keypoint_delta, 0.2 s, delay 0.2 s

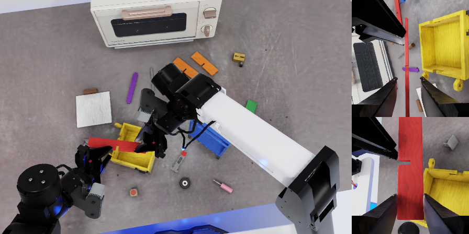R -92 628 158, -69 62 -39, -6 48 87, 31. L -164 609 132, 45 53 72, -23 84 -49, 28. Camera 764, 0 94 34, 100 0 0

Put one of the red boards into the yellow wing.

R500500500499505510501494490 L505506509500494504498502500
